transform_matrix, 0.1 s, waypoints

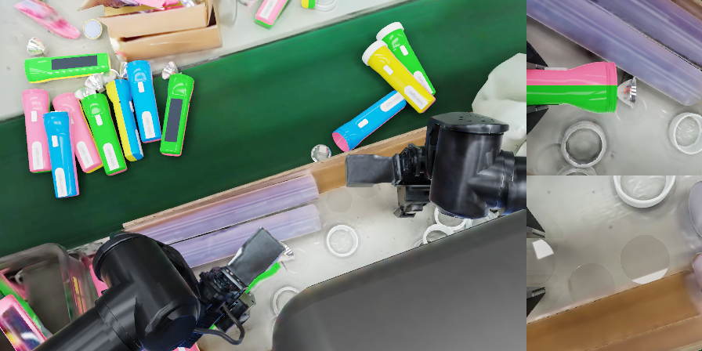R 282 -247 24, 0 0 -100, 94 -34 0, 48. L 212 91 59, 11 -23 -97, -90 -44 1, 31. Camera 137 71 916, 28 -10 -95, -32 -95 0
right matrix: 0.341 0.940 0.005 0.282 0.940 -0.341 0.002 -0.247 0.004 0.004 -1.000 0.024; gripper: 0.048
left matrix: 0.426 -0.898 0.109 0.212 -0.867 -0.439 -0.234 0.091 0.258 0.005 -0.966 0.059; gripper: 0.031

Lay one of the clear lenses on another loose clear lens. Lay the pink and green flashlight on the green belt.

right matrix: 0.345 0.939 0.000 0.283 0.939 -0.345 0.001 -0.247 0.001 0.000 -1.000 0.029; gripper: 0.042
left matrix: 0.429 -0.895 0.127 0.214 -0.861 -0.447 -0.243 0.091 0.274 -0.005 -0.962 0.072; gripper: 0.027
